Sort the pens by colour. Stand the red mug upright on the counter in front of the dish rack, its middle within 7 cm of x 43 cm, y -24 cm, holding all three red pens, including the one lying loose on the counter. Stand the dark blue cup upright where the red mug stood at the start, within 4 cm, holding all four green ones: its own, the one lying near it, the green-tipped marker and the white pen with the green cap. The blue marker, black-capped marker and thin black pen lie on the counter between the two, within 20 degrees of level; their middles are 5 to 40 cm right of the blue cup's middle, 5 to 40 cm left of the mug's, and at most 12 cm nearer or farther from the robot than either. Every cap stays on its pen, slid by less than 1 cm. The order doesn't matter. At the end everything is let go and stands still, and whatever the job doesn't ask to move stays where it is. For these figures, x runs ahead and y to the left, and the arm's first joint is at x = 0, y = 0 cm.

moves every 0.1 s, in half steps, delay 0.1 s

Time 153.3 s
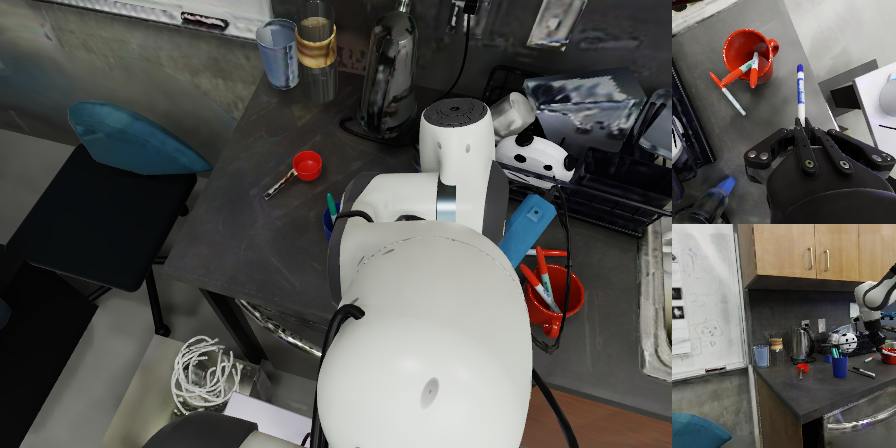C560 R551687330523595480431502428011e503567244

R492574560466512471490
R499566562470510476490
R504564555478508482490
R506558543485506489490
R508548530492504494490
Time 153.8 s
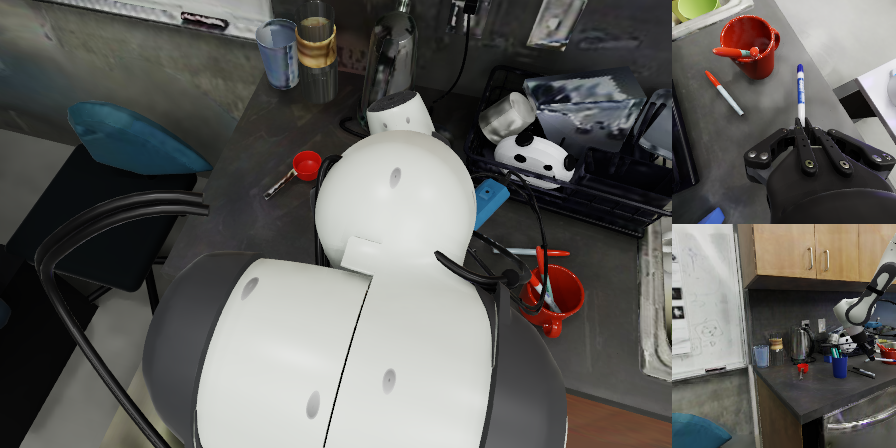C560 R549699338534587464427500432011e505569266

R506530519496502496490
R504522513
R501518510
R497518508
R497522508
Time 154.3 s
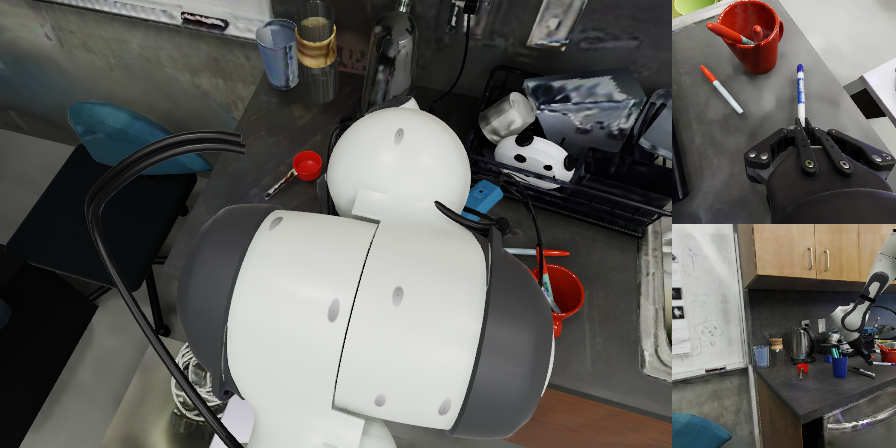C560 R551704339535585460426499433011e506571274

R497524511
R495526512
R495526512
R497520511
R497514511
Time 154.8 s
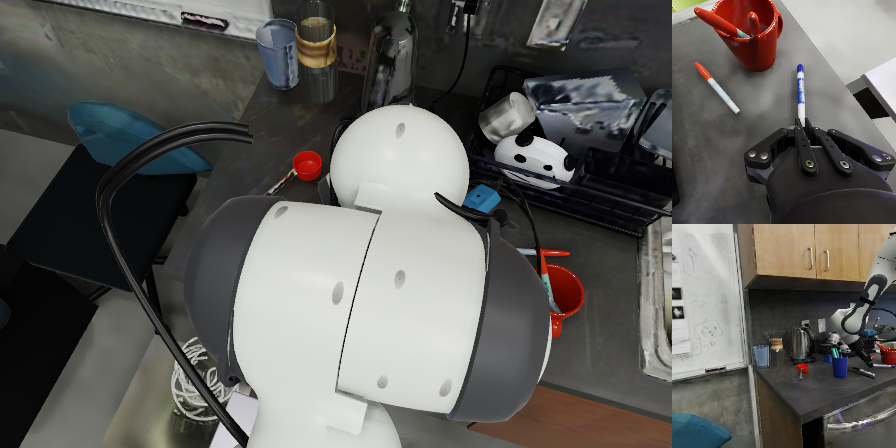C560 R551707338536584460426499433011e506572277

R498508513
R498506513
R498506513
R497506508
R497506505
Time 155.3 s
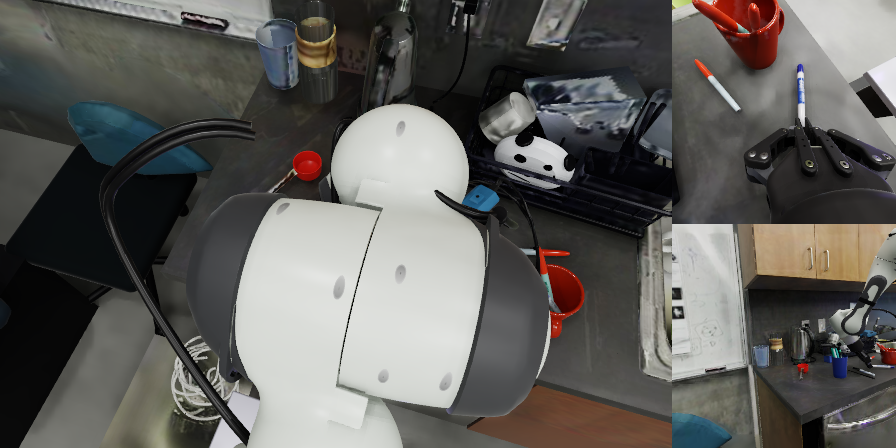C560 R551708340536585461426500432011e507573277

R497504503
hold
hold
hold
hold
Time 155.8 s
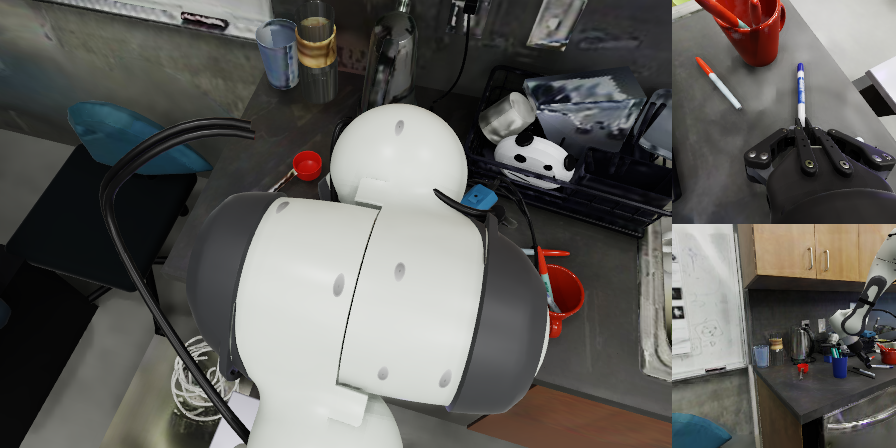C560 R550708340536585462427501432011e507573278

R500500497499500501515
R500500497499500501515
R500500497499500501515
R499500499500500500507
hold
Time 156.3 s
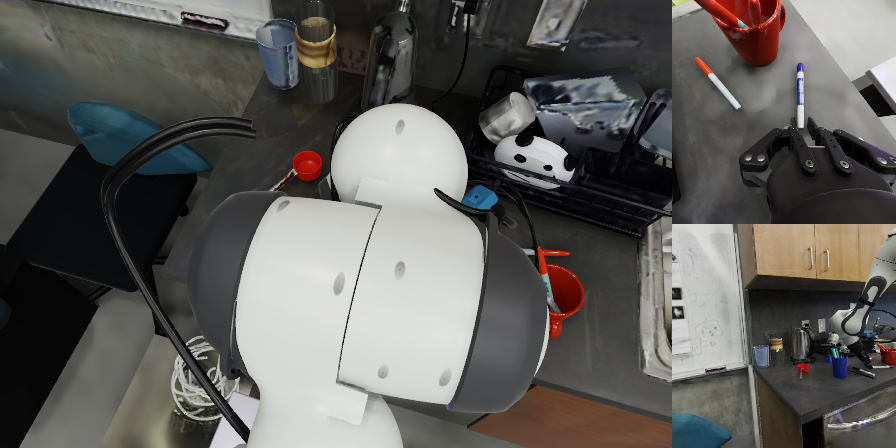C560 R550708340536585462426500432027e506573277

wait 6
R499464499
R500428500
R510414505500494503500
R518406508498486504500
R528428513500472508500
R536450516500460508500
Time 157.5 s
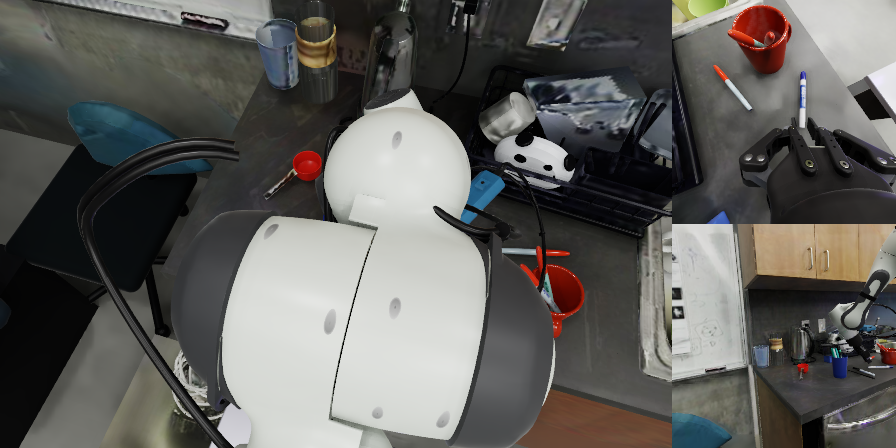C560 R552698343538586466431501428027e506571272

R548472521500452508500
R555488526501446510500
R558496526501444510500
R559498525502442509500
R543496515501458507500
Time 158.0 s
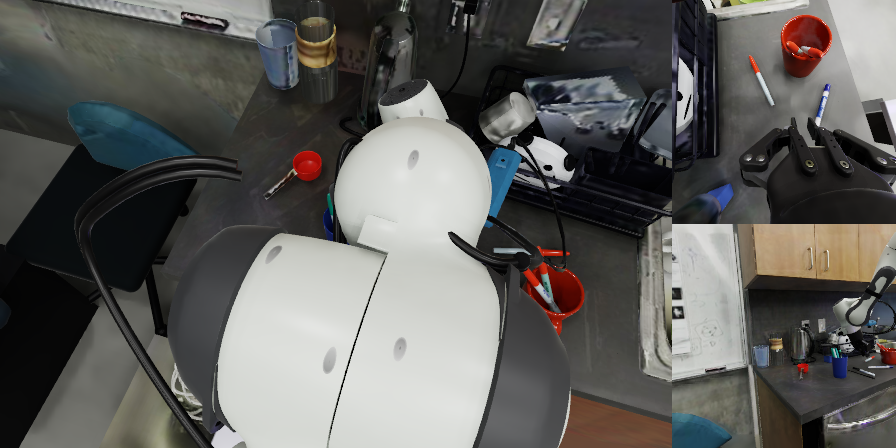C560 R561696349542589479456499410027e506570268

R538494512500462506500
R533492513501462504500
R533492516501462504500
R526494509501472504500
R524494506501476504507
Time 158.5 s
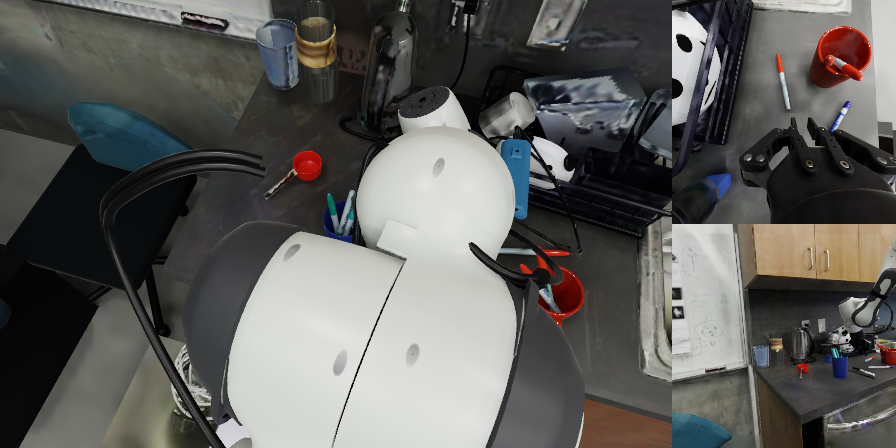C560 R567696353542590488475499403027e508570268

R522494504500478503507
R521494505500478503506
R522494504500480503500
R522496504501480501500
R522498504500480503500
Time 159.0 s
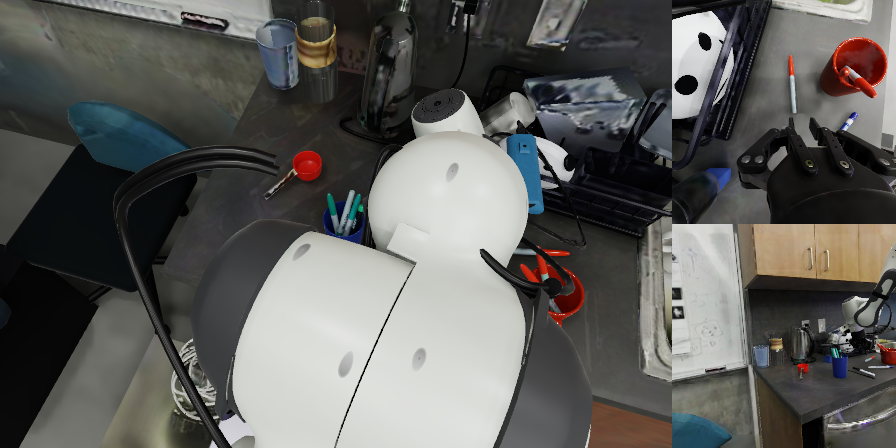C560 R570695355541591494486500401034e509570267

R518498502500484503500
R513498499499488501500
R509500498500492500500
R506500498
R506500498
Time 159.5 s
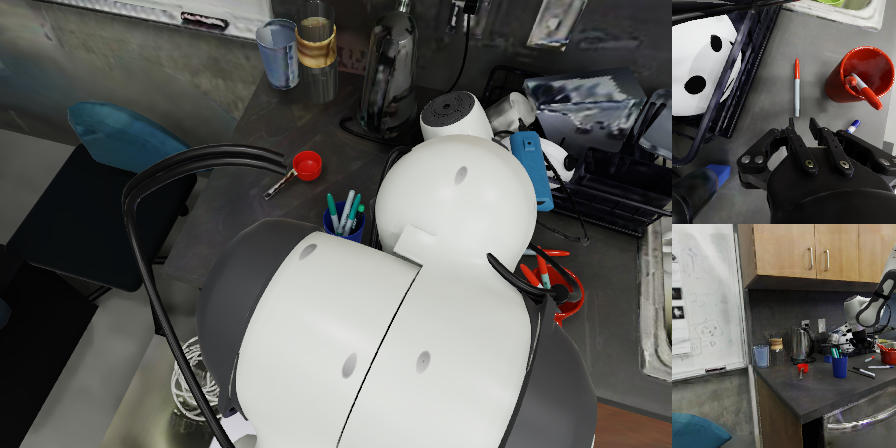C560 R572695356541591497493500400034e509570267

R507500496
R507500496
R504500496
R501498499
hold
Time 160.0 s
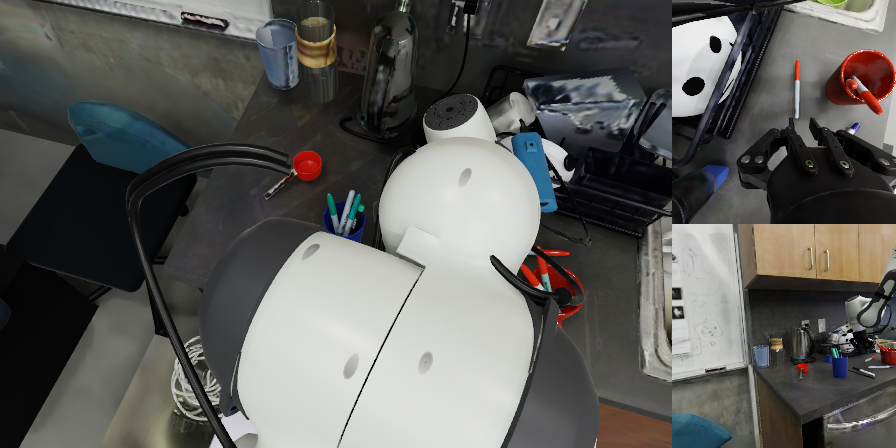C560 R573695355541591498495500400034e509570267

R496498501
hold
hold
hold
hold
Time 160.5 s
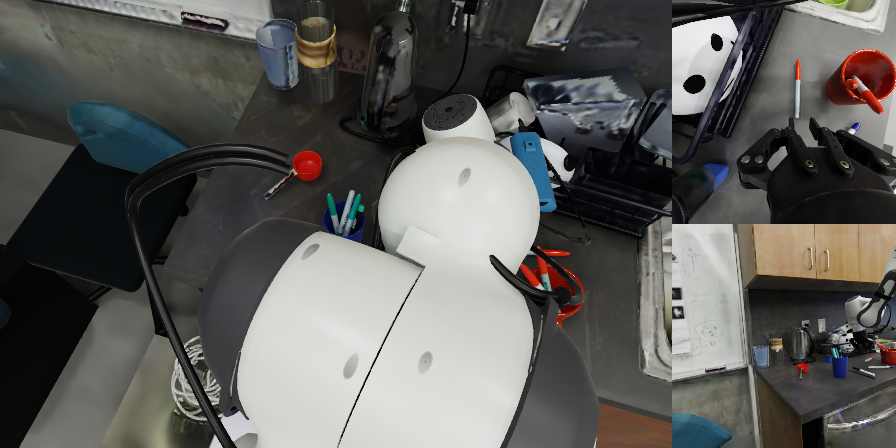C560 R573695355541591498495500400034e510570267

hold
R510520496
R517538495
R523552496
R523554498
R521554503
R519546507
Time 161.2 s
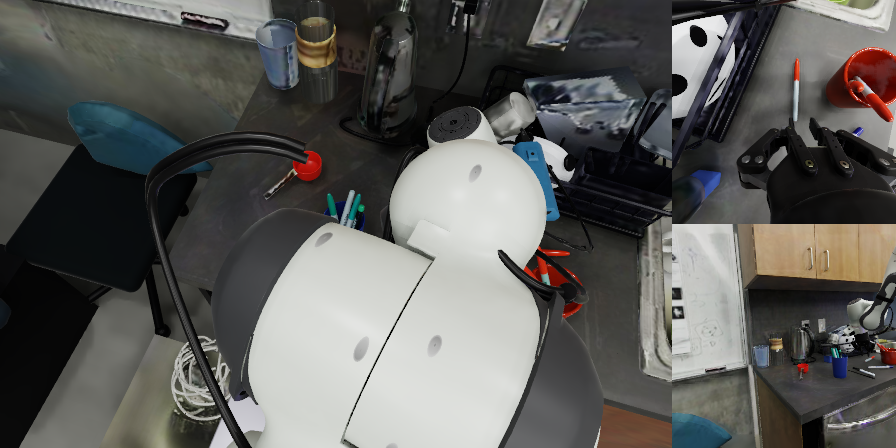C560 R575700353541591498496500400034e511570269

R518540508
R519534510
R521530511
R521528511
R522528513
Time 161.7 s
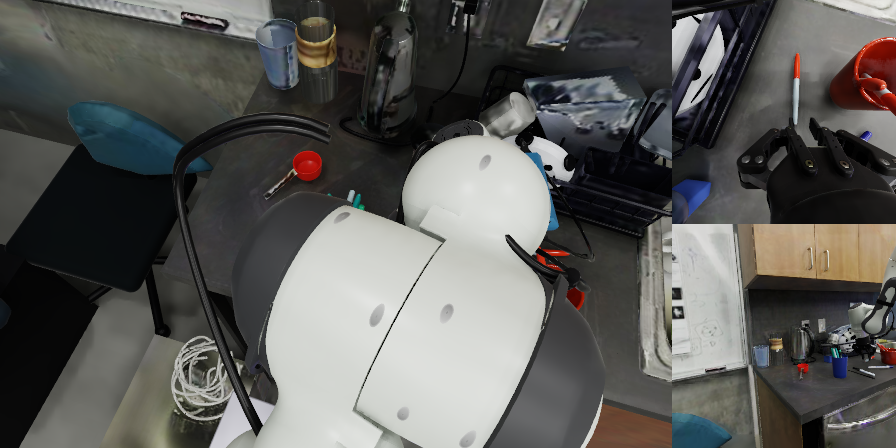C560 R576705353540591498496500400034e513572273

R520526514
R519520515
R516516515
R516512515
R515510514
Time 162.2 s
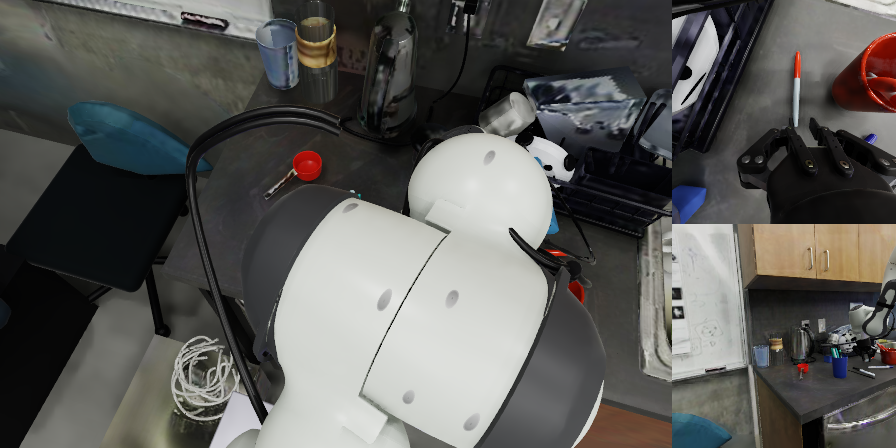C560 R577707353540591498496500400034e514573275

R515510514
R513510512
R508508509
R502506506
R498502504
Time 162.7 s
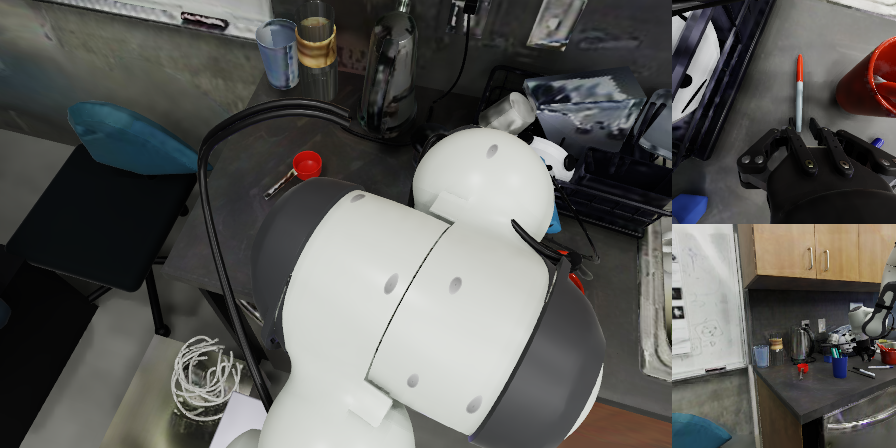C560 R579709354541591498495500400034e514574277

R496498501
R497496500
R497496497
R499496496
R499496496
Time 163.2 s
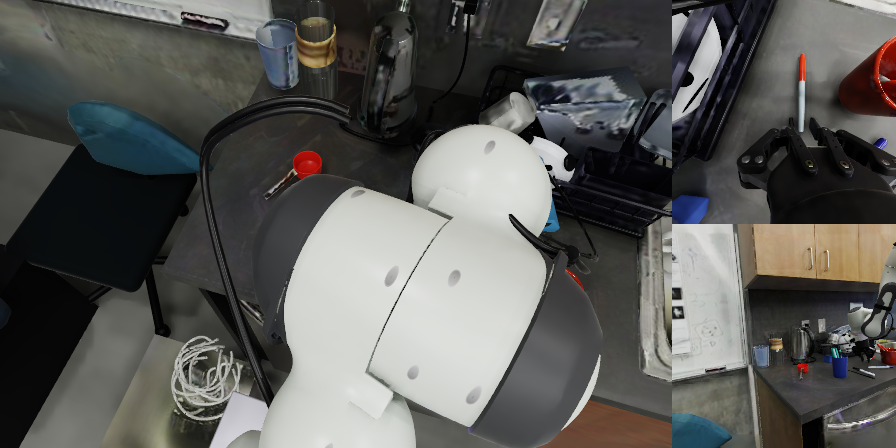C560 R579709355541591498495500400034e515574277

R499496496
R497496497
R497496497
R497496497
R497496497
R497498497
R497498497
R498500494
R498500494
R498500494
R499500496
hold
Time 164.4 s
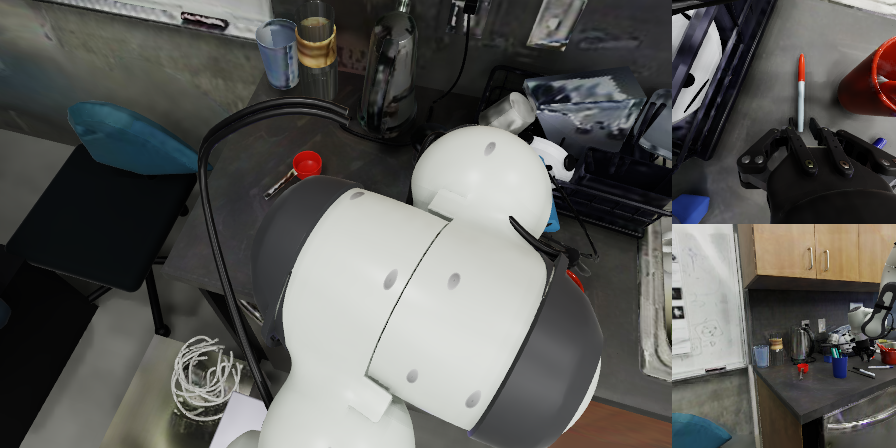C560 R579708355541591498495500400034e514574277

hold
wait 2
R500500500499500501467
R500500500499500501467
R500500500499500501469
R500500500499500501479
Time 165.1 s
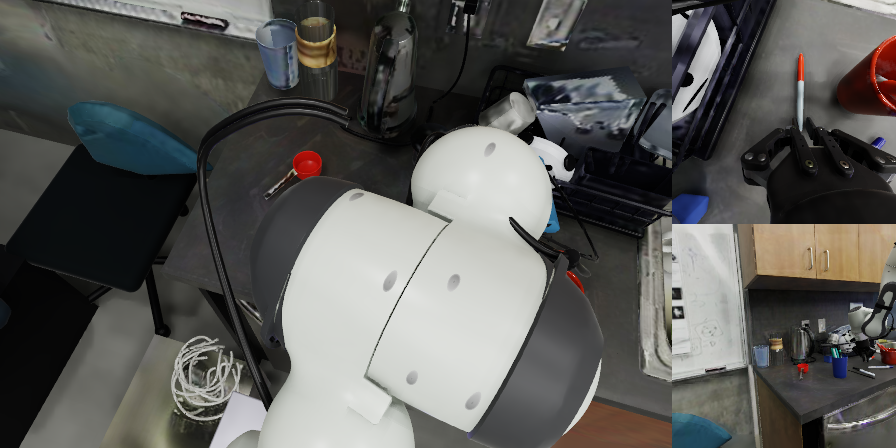C560 R579708354541591498495500400016e514574277

R500500500499500501489
R501500501499500501491
R500500503500500500491
R500500503500500500491
hold
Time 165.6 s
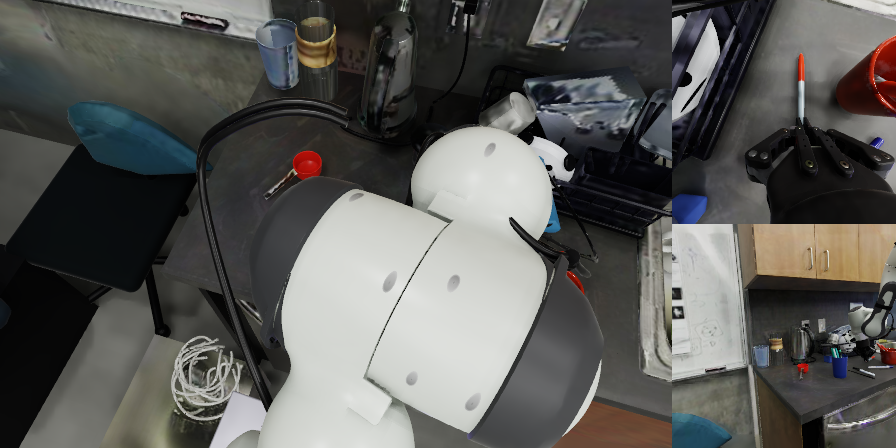C560 R578708354541591497495499400009e514573276

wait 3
R501466501
R501430501
R501398501
R501378499
R500408497
R498446494
